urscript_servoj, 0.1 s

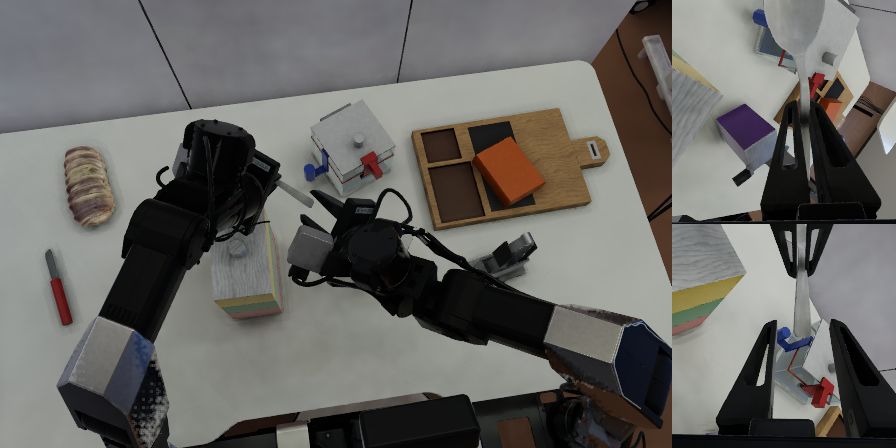R joints 57 109 -84 -3 -21 -33, 335 57 227, 78 51 -37, 62 -49 61, 36. L joints -28 112 -115 51 -6 -80, 391 107 211, 50 -42 -76, 58 -49 65, 9. Camera 71 65 922, 32 -5 -95, -15 -99 0
servoj([0.9867, 1.8960, -1.4724, -0.0440, -0.3748, -0.5721]) # right
rq_move(161) # right
servoj([-0.4881, 1.9550, -2.0094, 0.8963, -0.1076, -1.3944]) # left
rq_move(231) # left

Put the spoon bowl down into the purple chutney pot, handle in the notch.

servoj([0.9766, 1.9290, -1.4926, -0.0592, -0.3695, -0.5761]) # right
rq_move(162) # right
rq_move(255) # left
